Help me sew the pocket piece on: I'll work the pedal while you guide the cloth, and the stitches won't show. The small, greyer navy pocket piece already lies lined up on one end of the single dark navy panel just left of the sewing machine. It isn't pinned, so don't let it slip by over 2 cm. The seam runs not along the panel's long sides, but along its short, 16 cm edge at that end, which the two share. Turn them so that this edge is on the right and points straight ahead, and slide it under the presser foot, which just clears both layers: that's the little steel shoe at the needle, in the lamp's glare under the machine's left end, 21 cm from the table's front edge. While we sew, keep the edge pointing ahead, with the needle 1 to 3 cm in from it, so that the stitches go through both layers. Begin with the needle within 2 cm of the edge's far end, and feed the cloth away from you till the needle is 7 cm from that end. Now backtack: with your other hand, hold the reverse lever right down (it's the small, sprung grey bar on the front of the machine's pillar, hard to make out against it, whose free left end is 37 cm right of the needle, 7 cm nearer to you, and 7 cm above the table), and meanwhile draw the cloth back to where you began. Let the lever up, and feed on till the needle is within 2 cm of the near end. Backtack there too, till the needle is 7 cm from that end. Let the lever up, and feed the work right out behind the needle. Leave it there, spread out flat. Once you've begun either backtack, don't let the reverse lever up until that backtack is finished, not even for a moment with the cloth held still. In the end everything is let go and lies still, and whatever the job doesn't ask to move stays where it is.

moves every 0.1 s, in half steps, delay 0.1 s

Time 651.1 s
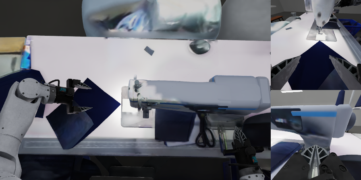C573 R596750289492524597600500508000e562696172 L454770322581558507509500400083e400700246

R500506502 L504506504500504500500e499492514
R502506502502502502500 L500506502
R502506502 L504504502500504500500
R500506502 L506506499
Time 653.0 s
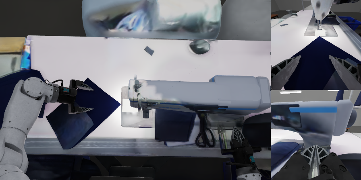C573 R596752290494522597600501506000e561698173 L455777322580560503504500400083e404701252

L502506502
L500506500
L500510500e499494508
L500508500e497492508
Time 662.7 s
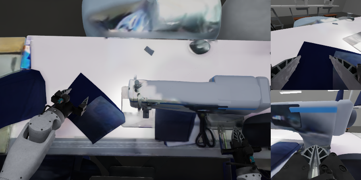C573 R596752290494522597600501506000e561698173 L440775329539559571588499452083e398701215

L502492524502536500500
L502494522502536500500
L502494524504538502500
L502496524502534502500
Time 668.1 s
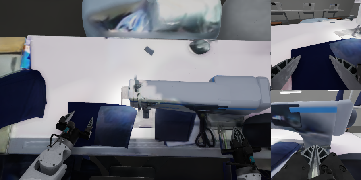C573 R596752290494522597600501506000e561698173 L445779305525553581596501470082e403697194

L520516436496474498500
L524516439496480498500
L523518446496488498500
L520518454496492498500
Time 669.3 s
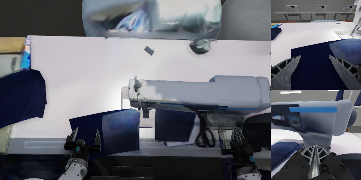C573 R596752290494522597600501506000e561698173 L450779291507550586600501492082e415696182

L507518471494500501500
L508518477494500499500
L504518480494502501500
L504518480494502501500
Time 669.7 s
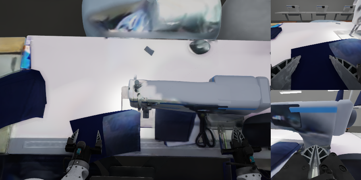C573 R596752290494522597600501506000e561698173 L451779289506550586600501493082e416696181

L504518482494502501500
L504518482492502501500
L504518482492502501500
L504516482494502501500
L502518482494500501500
L502518482494500501500
L503512492494500499500
L504508502494502499500
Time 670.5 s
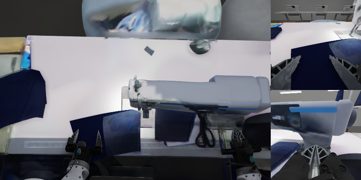C573 R596752290494522597600501506000e561698173 L451779289506550586600501493082e416696181

L504508520494502499500
L501510534
L500510540498498500500
L502510538
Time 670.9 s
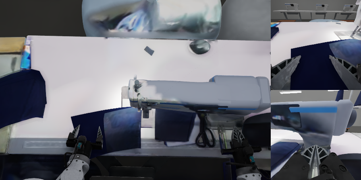C573 R596752290494522597600501506000e561698173 L452779295507551585600500492082e416699184

L501510536496496500500
L501510536
L501510536
L501510536498498500500
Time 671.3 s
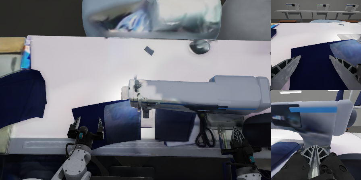C573 R596752290494522597600501506000e561698173 L452779304505552585600500494082e419704188

L501510532
L502510526496498498500
L504510520
L501510510
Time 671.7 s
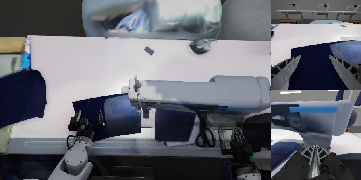C573 R596752290494522597600501506000e561698173 L452779311504552586600500496082e420707193

L501510506
L501512506498498500500
L501512506
L501512506
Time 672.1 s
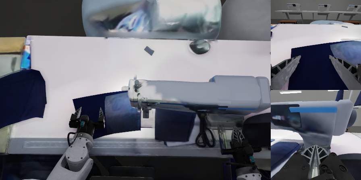C573 R596752290494522597600501506000e561698173 L452779314503551586600500496082e421709195

L502512504
L502512504
L502512502
L504510498
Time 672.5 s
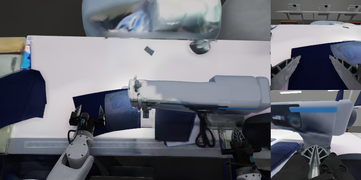C573 R596752290494522597600501506000e561698173 L452779317503551586600500497082e422710196

L503510494
L503510494
L503510494
L503510494
L503510492
L503510492
L503510492
L504510496
L504512498496498500500
L504512502
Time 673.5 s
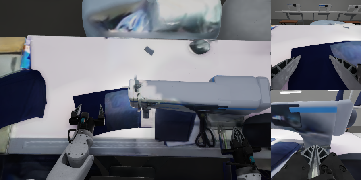C573 R596752290494522597600501506000e561698173 L452779317502551586600500497082e422710197

L505512506
R497506510 L502512502
R494512521 L501512494
R494512527 L503512492
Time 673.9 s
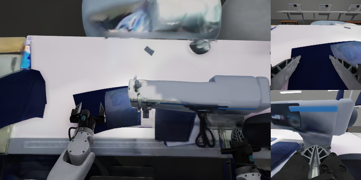C573 R595753291494522597600500506000e561699174 L452779319502551586600500498082e423711198

R494512527 L503512492
R496510522 L503512492
R498514516 L503512492
R501516510 L503512492
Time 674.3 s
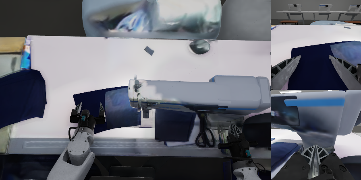C573 R594756296494522597600501506000e561701177 L452779319502551586600500498082e423711198

R503516508 L503512492
R503514508 L503512492
R501512506 L503512492
R499510506 L503512492
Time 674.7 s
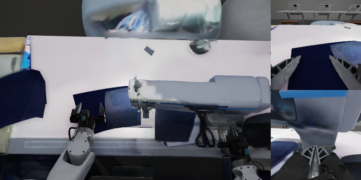C573 R595759297494522597600501506000e562703179 L452779319502551586600500498082e423711198

R498514502 L503512492
R500516500 L503512492
R500516498 L503512492
R500514498 L503510492
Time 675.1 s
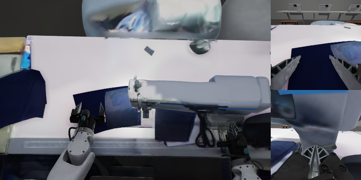C573 R595760298494522597600500506000e562704181 L452779319502551586600500498082e423711198

R500514498 L503512492
R500514498 L503512492
R500512498 L503512492
R500512498 L503512492
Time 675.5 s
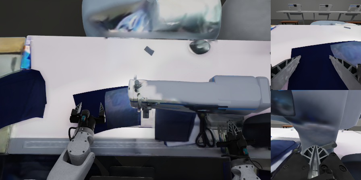C573 R595762298494522597600500506000e562705182 L452779319502551586600500498082e423711198

R500512498 L503510492
R500512498 L503510492
R500512498 L503512492
R500514498 L503512492
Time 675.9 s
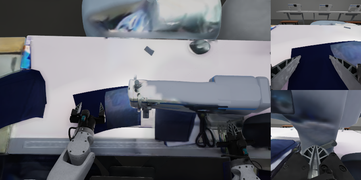C573 R595763298494522597600500506000e562705182 L452779319502551586600500498082e423711198

R498514498 L503512492
R498514498 L503512492
R500512500 L503512492
R500508500 L503512492
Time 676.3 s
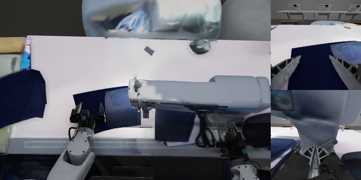C573 R595764298494522597600500506000e562706183 L452779319502551586600500498082e423711198

R500506498 L503512492
R502506498 L503510492
R502506498 L503510492
R500506498 L503512492
R500506498 L503512492
R502506498 L503512492
R502506498 L503512492
R500510498 L503510492
R502512498 L503510492
R502512498 L503512492
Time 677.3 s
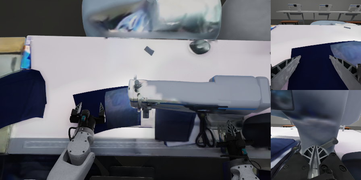C573 R595765298494521598600500506000e562706183 L452779319502551586600500498082e423711198

R502512498 L503512492
R502512496 L503512492
R504512496 L503512492
R504512496 L503510492
R504512496 L503512492
R504512496 L503512492
R504512496 L503510492
R504512496 L503512492
R504512496 L502514484
R504512496 L502516474496500502500
R504512496 L500516458
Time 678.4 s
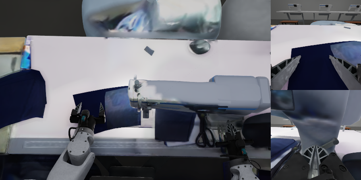C573 R595765298493521598600500507000e562706184 L452779319501551586600500498082e423711198

R504512496 L501516446
R504512496 L501516442
R504512496 L501516444494502501500
R504512496 L500516460494502501500
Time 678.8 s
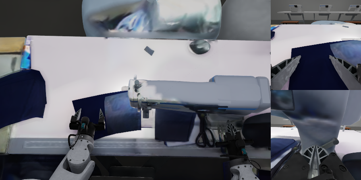C573 R595765298493521598600500507000e562706184 L452779311501551586600501498082e422708193

R504512496 L499514464
R504512496 L498514462
R504512496 L498514462496502502500
R504512496 L499514472
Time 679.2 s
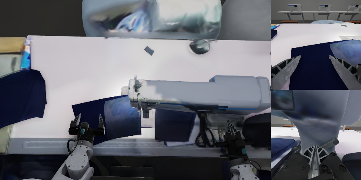C573 R595765298493521598600500507000e562706184 L452779306502551586600501497082e421706190

R504512496 L500514474
R504512496 L499514472
R504512496 L501514472
R504512496 L502514474
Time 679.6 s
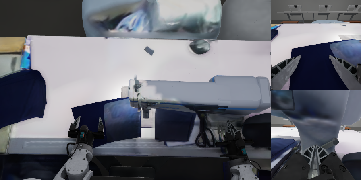C573 R595765298493521598600500507000e562706184 L452779304502551586600501497082e420704188

R504512496 L500514474
R504512496 L500514474
R504512496 L500514476
R504512496 L500514482
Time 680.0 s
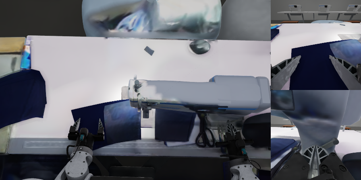C573 R595765298493521598600500507000e562706184 L452779301502551586600501497082e420703187

R504512496 L500514484
R504512496 L501514486
R504512496 L501514486
R504512496 L501514486
R504512496 L501514486
R504512496 L501514486
R504512496 L501514486
R502492496 L501514486
R500474496 L501514486
R500460496 L501514486
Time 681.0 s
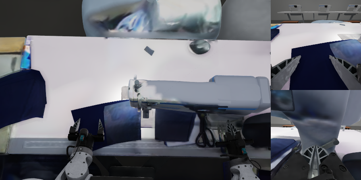C573 R594763298493522597600501507000e562705183 L452779301502551586600501497082e420703187

R500458496 L501514486
R500478496 L501514486
R500494496 L501514486
L501514486
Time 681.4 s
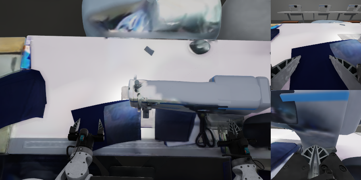C573 R594757298494522597600500506000e562703179 L452779301502551586600501497082e420703187

L501514486
L501514486
L501514486
L501514486
L501514486
L500512496494502499500
L501510506494502497500
L500510526
L500510540498498500500
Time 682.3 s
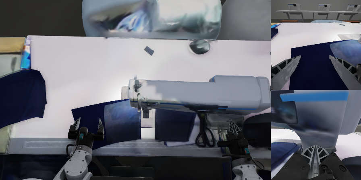C573 R594757297494522597600501506000e562703179 L452779303503552586600500496082e420704188

L498512544
L500512542
L502512542
L502512540496498500500
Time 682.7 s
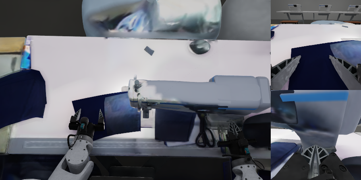C573 R594757297494522597600501506000e562703179 L452779313502551586600500497082e421708194

L504512540
L504512540496496500500
L504512540
L506512538496498498500
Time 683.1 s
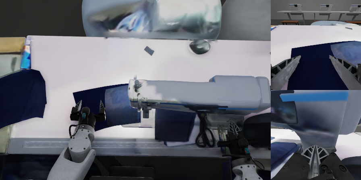C573 R594757297494522597600501506000e562703179 L452779323500551586600500499082e424712201

L504512520
L503512516
L504514520496498500500
L504514522e520512520
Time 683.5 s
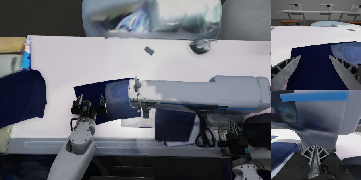C573 R594757297494522597600501506000e562703179 L453779329500551586600500501082e426715206

L505512508
L502514504
L501514506
L501514508496498500500
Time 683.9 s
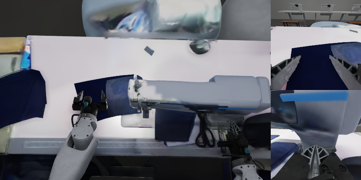C573 R594757297494522597600501506000e562703179 L453779333499551586600500501082e428716209

L501514506
L502514504
L502514502
L502514502
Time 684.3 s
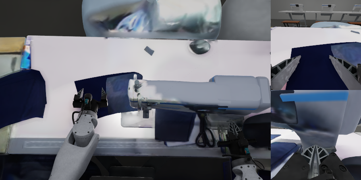C573 R594757297494522597600501506000e562703179 L453779336498551586600500502082e429717211

L502514498
L501514494
L501514492
L501514492
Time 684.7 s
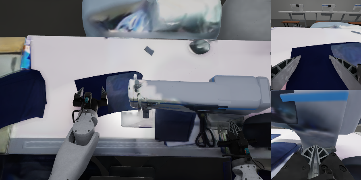C573 R594757297494522597600501506000e562703179 L453779337498551586600500502082e430717212

L501514492
L501514492
L501514492
L501514492
L501514494
L502512496
L504514500
L504514504
R500512500 L504514500
R502524500 L503514494
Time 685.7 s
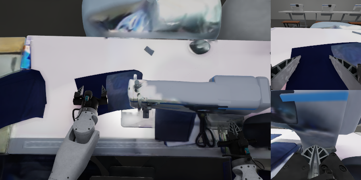C573 R595757297494522597600500506000e562703179 L453779339498551586600500503082e430718213

R500524502 L503514492
R500526502 L503514492
R500532500 L503514492
R500528500 L503514492
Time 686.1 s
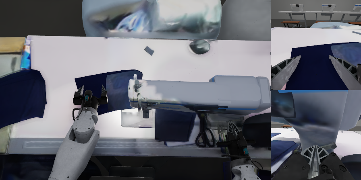C573 R595761298494522597600500506000e562705181 L453779339498551586600500503082e430718214

R500524500 L503514492
R500524500 L503514492
R498518498 L503512492
R500512498 L503512492
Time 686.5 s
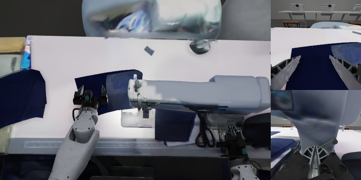C573 R595764298494521598600500506000e562706183 L453779339498551586600500503082e430718214

R502512498 L504516482
R502512498 L504518474496500502500
R502512496 L503518464
R502512496 L502518458
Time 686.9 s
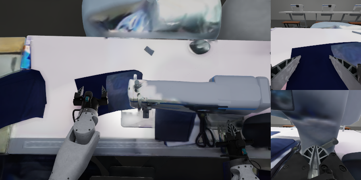C573 R595764298494521598600500507000e562706184 L453779337497551586600501503082e430718212

R502512496 L502518456
R502512496 L501518466
R502512496 L501518468
R502512496 L501518466494504501500
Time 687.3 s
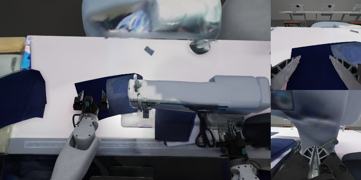C573 R595764298494521598600500507000e562706184 L454779333497551586600501503082e429716208

R502512496 L501518464494504501500
R502512496 L499518466
R502512496 L499518468
R502512496 L499518470
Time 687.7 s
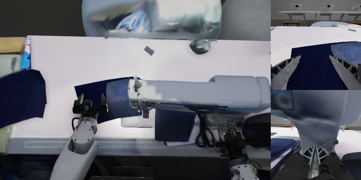C573 R595764298494521598600500507000e562706184 L454779329498551586600501501082e428715205

R502512496 L499518470
R502512496 L499518472
R502512496 L499518472
R502512496 L500518474
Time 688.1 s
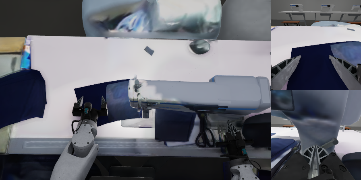C573 R595764298494521598600500507000e562706184 L454779326498551586600501501082e428714203

R502512496 L500518476
R502512496 L500518478
R502512496 L500518478496502500500
R502512496 L500518476
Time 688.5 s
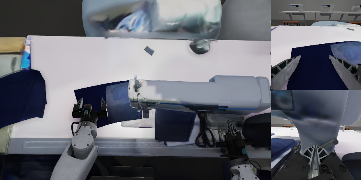C573 R595764298494521598600500507000e562706184 L453779325499551586600501501082e427714202

R502512496 L500518476494502501500
R502512496 L500516476494502501500
R502512496 L500516478494502501500
R502512496 L500516478
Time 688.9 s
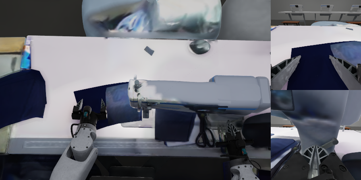C573 R595764298494521598600500507000e562706184 L453779323499551586600501500082e426713201

R502512496 L500516478
R502512496 L500516478
R502512496 L500516480
R502512496 L500516480
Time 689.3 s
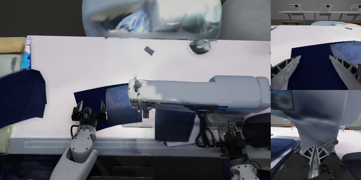C573 R595764298494521598600500507000e562706184 L453779321500551586600501500082e426713200

R502512496 L498516480
R502512496 L498516482
R502512496 L499516484
R502512496 L499516486
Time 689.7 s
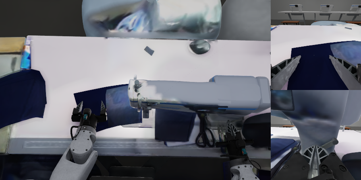C573 R595764298494521598600500507000e562706183 L453779321500551586600501500082e426712199

R502512496 L499516486
R502512496 L499516486
R502512496 L499516486
R502512496 L499516486
R502512496 L499516486
R500492496 L499516486
R496470496 L499516486
R497452490 L499516486
R499448486 L499516486
R499446464498500500540 L499516486
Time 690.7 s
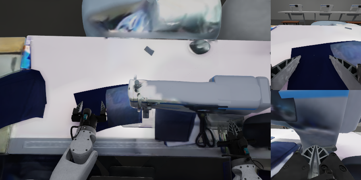C573 R594757297494522597600501506000e561703179 L453779321500551586600501500082e426712199

R499438448500500500540 L499516486
R502432438492496499540 L499516486
R504422437484490498540 L499516486
R505410449480488496538 L499516486
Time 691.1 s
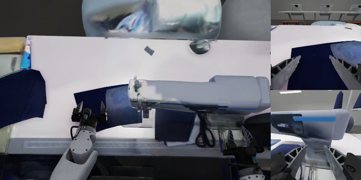C573 R595744287493525596600502507052e560693169 L453779321500551586600501500082e426712199

R504408461480488496523 L499516486
R500444482490492497508 L499516486
R499486494 L499516486
L499516486
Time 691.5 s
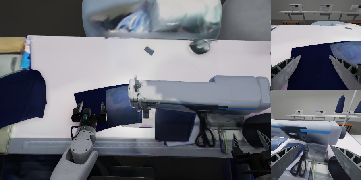C573 R596730281488535593599501513082e563680161 L453779321500551586600501500082e426712199

L499516486
L499516486
L499516486
L499516486
L499516486
L499516486
L500514498
L499512510
L501512530496498500500
L500512542
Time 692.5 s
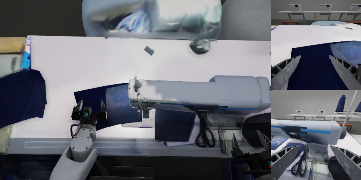C573 R596730281488535593599501513082e563680161 L453779323499551586600501500082e426713201

L500514546496496500500
L500514546
L500514546496496498500
L500514544
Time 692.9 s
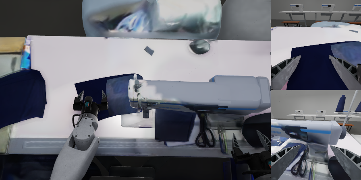C573 R596730281488535593599501513082e563680161 L454779334498551586600501502082e429717210

L502514544496496500500
L500516544
L498516544
L494516545496498500500
